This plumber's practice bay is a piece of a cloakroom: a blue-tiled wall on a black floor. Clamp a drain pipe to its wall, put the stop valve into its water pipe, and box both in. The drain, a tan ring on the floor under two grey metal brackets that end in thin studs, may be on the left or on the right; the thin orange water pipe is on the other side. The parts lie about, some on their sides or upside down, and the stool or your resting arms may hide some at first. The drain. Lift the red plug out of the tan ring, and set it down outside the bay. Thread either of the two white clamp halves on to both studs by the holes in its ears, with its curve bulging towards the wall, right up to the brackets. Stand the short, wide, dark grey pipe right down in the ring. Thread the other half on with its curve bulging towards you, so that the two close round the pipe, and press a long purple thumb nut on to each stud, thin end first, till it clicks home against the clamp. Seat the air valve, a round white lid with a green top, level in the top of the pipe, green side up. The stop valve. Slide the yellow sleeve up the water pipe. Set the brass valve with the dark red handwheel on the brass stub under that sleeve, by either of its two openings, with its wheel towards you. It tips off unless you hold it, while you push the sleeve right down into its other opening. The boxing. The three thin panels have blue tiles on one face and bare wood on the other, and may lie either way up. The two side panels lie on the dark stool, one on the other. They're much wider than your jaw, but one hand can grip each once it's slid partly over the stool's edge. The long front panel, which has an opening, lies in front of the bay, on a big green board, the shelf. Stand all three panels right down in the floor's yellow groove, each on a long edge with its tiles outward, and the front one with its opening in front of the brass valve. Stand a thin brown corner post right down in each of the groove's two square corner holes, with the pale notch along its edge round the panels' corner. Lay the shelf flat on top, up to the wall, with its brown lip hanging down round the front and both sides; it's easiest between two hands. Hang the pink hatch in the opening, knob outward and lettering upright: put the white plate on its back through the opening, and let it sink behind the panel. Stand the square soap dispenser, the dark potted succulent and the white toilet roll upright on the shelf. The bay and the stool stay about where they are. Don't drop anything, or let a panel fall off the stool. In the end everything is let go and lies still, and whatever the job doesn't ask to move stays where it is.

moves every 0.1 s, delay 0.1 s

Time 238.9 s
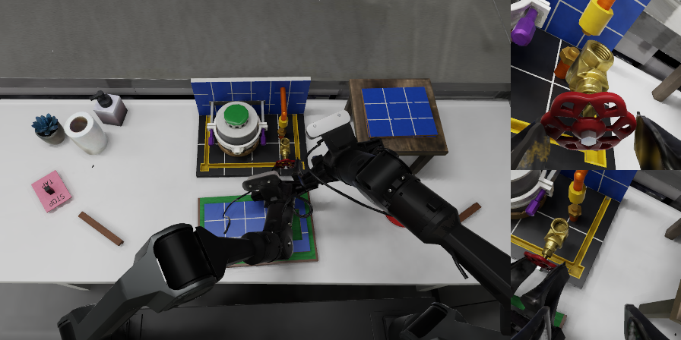C566 R534657329484578560590486542041 L517693340517532593586449502053

R485506519490514504500 L497504516
R484505527492513503500 L498505515
R489503521494510502500 L500505510
R492503519495508501500 L500504506
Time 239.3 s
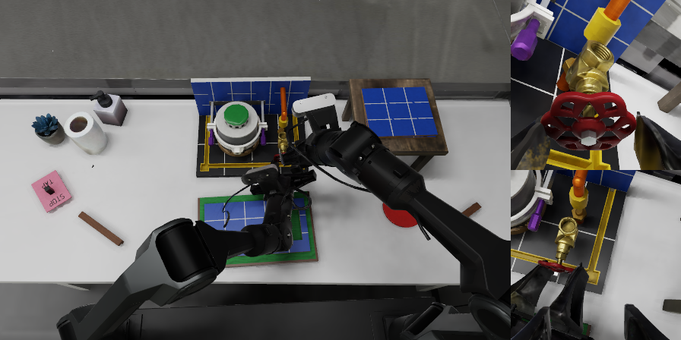C566 R527660336489585552596496527041 L516694345516531594586449503053

R494503520496508501500 L501503503
R494503521496508501500 L501503502
R495503519497508501500 L500503502
R497503516497508500500 L500503502
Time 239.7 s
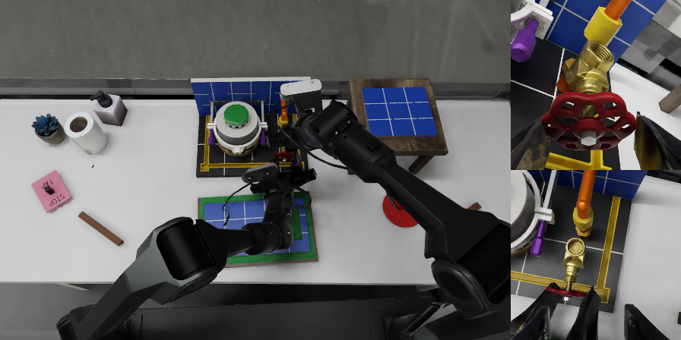C566 R522663344491587548598498521041 L516694345516532594586449503053

R498502515497508500500 L500502501
R499500513498507500500
R501499511498506501500
R501498510498506501500
